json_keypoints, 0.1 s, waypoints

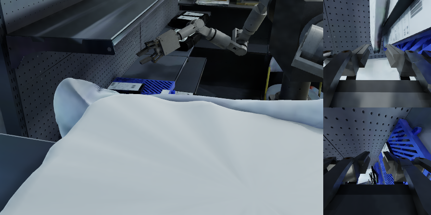R 671 -324 148, 79 52 -33, -28 -18 -94, 31. L 750 336 105, 91 -37 -21, -20 6 -98, 37. Base. Camera 491 1216 712, 5 -88 -47, -100 -5 0
{"right": {"points": [576.0, -386.1, 187.9, 677.9, -319.8, 171.7, 663.4, -328.7, 123.9]}, "left": {"points": [641.2, 380.3, 130.5, 744.1, 338.2, 77.1, 755.8, 334.6, 132.8]}, "base": [0.0, 0.0, 0.000]}

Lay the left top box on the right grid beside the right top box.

{"right": {"points": [575.3, -385.2, 188.5, 677.8, -319.9, 171.9, 663.2, -328.9, 124.2]}, "left": {"points": [656.8, 376.9, 130.6, 759.4, 334.0, 77.4, 771.0, 330.5, 132.6]}}
